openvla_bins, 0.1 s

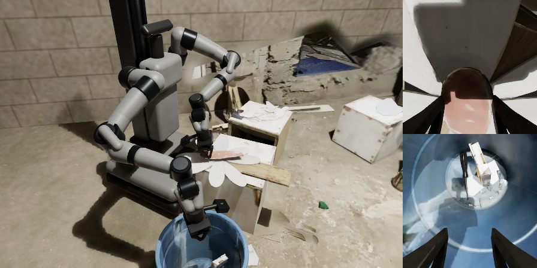R -8 328 809, 12 80 59, 34 52 -78, 45. L 34 86 1113, 24 79 56, 3 -58 81, 49. Base. Camera 1064, 0 -83 -56

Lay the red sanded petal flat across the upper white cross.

128 128 128 128 128 128 128 128 130 129 128 128 128 15 128 128 128
